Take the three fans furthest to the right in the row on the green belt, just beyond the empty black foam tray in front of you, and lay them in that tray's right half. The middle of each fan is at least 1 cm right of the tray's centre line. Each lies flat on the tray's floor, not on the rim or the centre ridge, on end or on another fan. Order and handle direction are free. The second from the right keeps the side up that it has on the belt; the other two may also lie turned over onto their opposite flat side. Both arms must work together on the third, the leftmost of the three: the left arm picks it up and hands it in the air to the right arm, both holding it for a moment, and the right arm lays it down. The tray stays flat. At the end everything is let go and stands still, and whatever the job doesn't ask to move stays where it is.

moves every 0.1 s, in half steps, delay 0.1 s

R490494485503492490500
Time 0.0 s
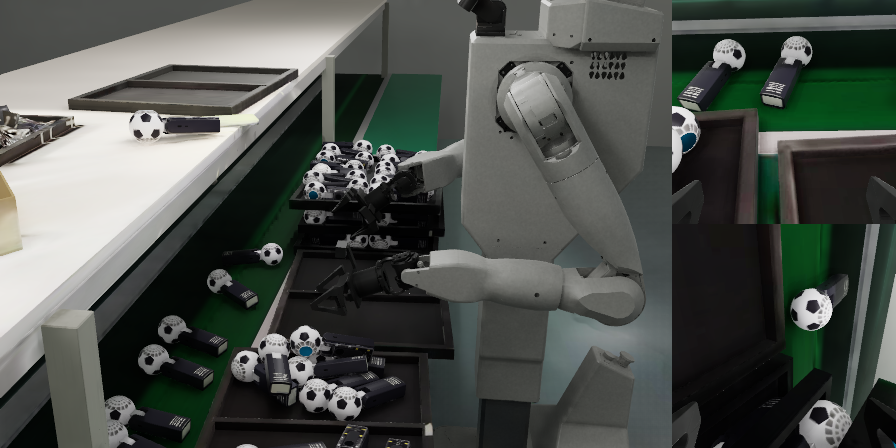C520 R506685762422562509439422510089e636644820 L489684638407535512514503599089e648674623

R480486471505482479500 L502504498
R458464460510472472500 L501504496
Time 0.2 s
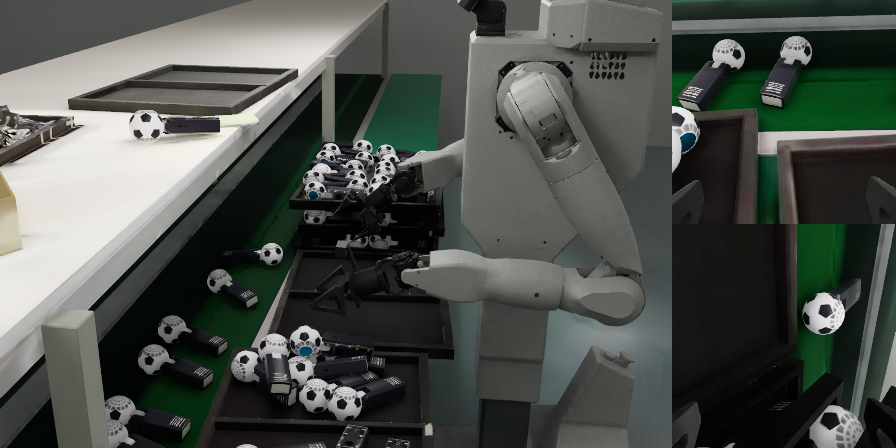C520 R508687760427568507433426508089e634644821 L489684638407535512514503599089e648674623

R443450456514466468500e383512499 L501502496
R441452442516458457500e361520486
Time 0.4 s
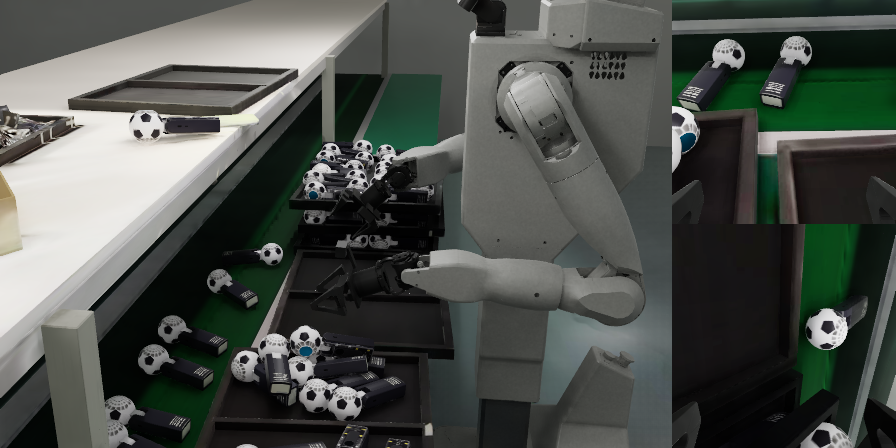C520 R505685757431572504428431502089e628643822 L489684638407535512514503599089e648674623

R437450430517454451500e336524473
R439450428515454451500e329522466
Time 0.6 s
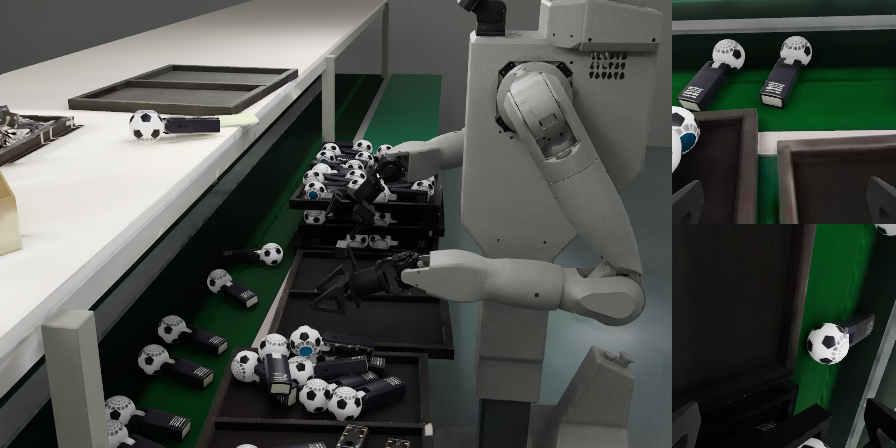C520 R503684754438578501422438494089e621644822 L489684638407535512514503599089e648674623

R442450436516458455500e339516465
R435444431519452449500e315510454
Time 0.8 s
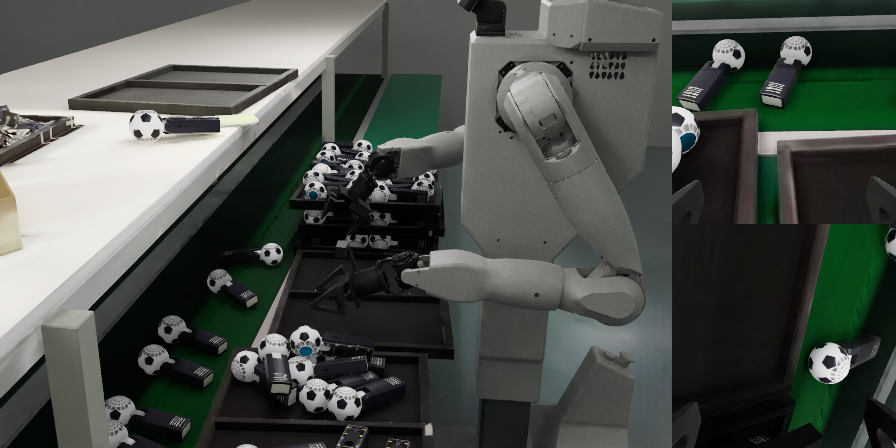C520 R500683751445584498417445487089e614645821 L489684638407535512514503599089e648674623

R431442425520448443500e292500443
R425440418523442436500e272488432
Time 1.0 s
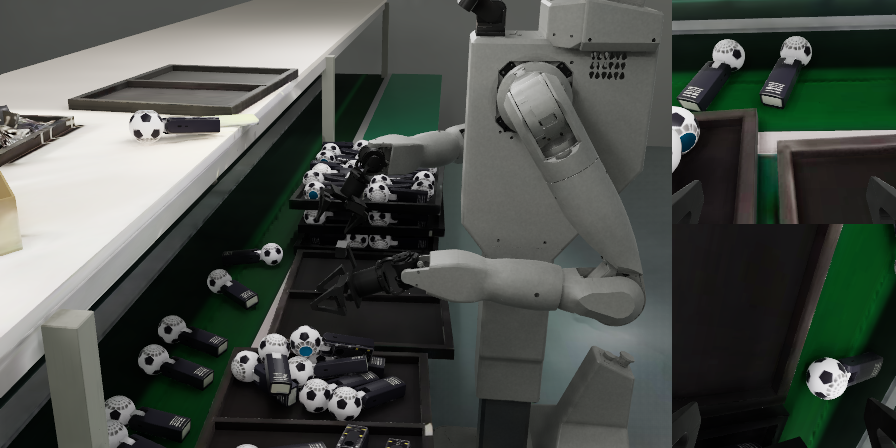C520 R498681748453588496414453480089e606646819 L489684638407535512514503599089e648674623

R419442413524436430500e254472422
R412442410526432426500e238454411
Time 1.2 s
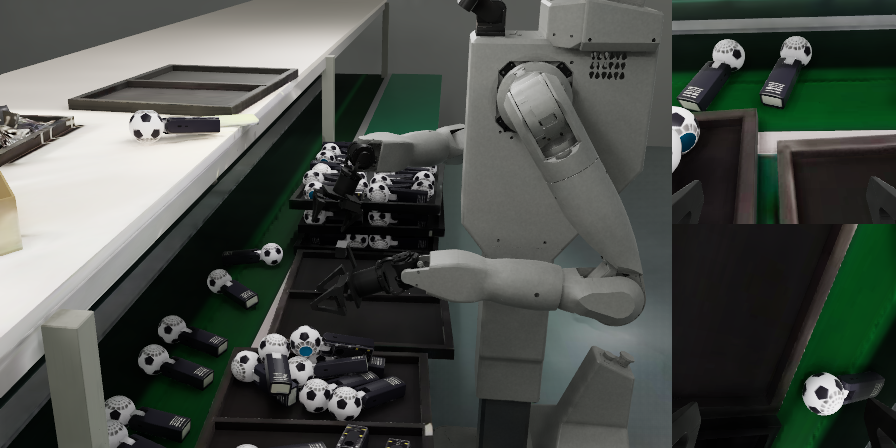C520 R495681744462592495412462473089e598647817 L489684638407535512514503599089e648674623

R391448401526432430500e230444396
R371454391526432431500e223432376
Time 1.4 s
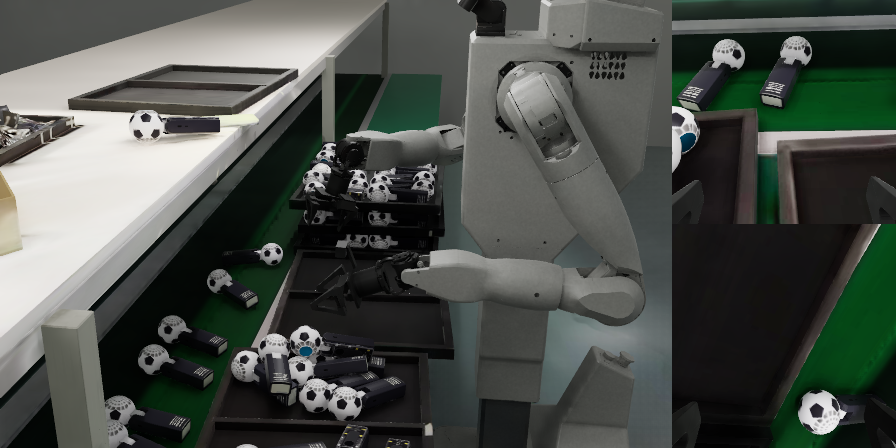C520 R493681741472596494411472465089e589647814 L489684638407535512514503599089e648674623

R339478382524438444500e227430360
R312500372524446454500e233426343
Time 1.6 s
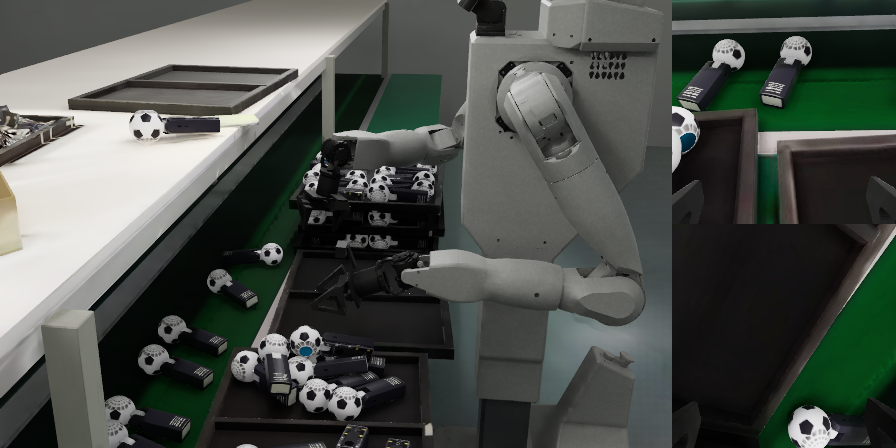C520 R489681737481598494411481458089e580646810 L489684638407535512514503599089e648674623

R289526369521452465500e244426325
R273548367518458473500e258426309
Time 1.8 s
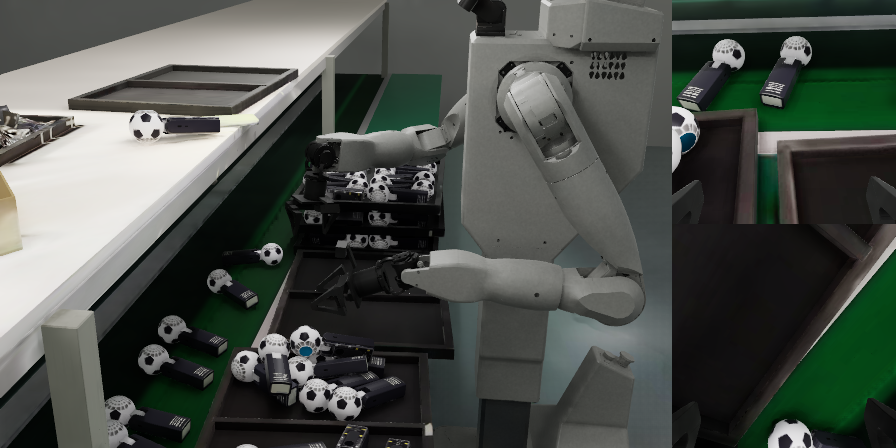C520 R482683733489599495413488451089e570644805 L489684638407535512514503599089e648674623

R263566369516464482500e274428292
R259580369514470486500e294430275
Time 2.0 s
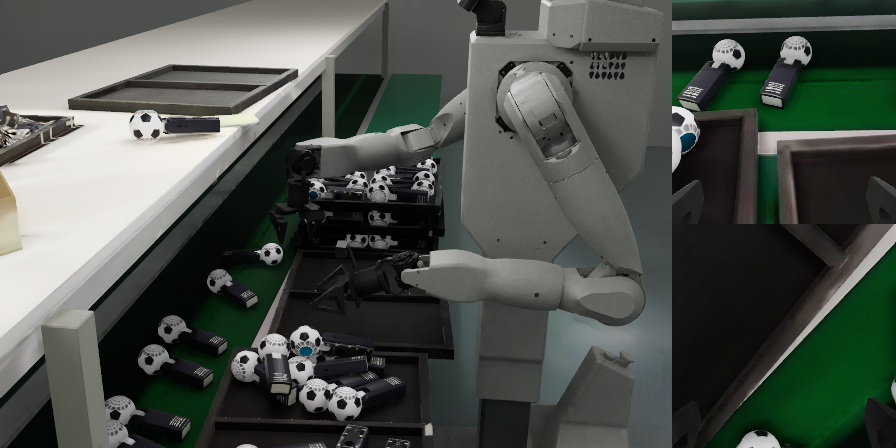C520 R472687728494600497416494446089e559643797 L489684638407535512514503599089e648674623

R278580379511476492500e322434277
R296580388509480495500e345436280
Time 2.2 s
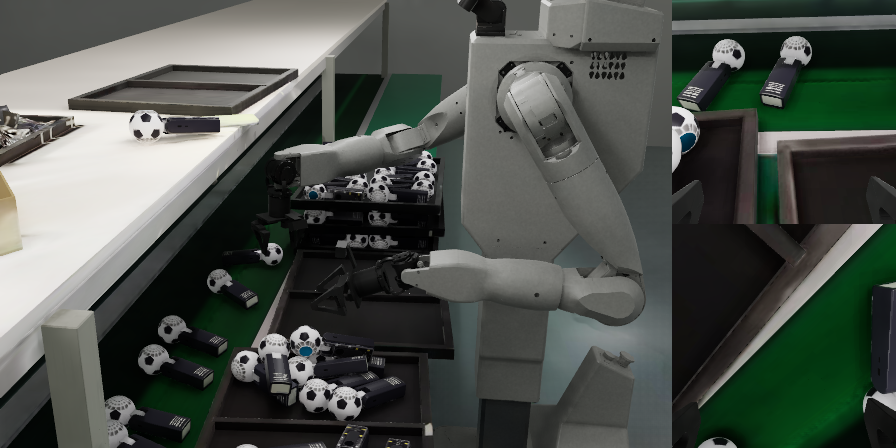C520 R461691723497600499419497442089e549641788 L489684638407535512514503599089e648674623

R339560408508484497500e379446318
R380540426506488497500e410454355
